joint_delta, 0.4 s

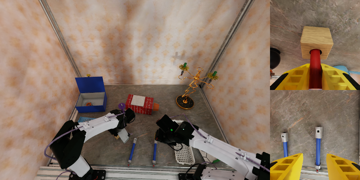R joints 48 71 53 -52 3 59, 184 -112 129, 26 21 -94, -16 -95 -26, 38. L joints -36 95 61 -57 -22 89, 252 174 77, 23 29 -93, -78 63 0, 15. Camera -86 24 823, 69 3 -72, 4 -100 -1

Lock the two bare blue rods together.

R545559463524438560501 L500500500500500500485
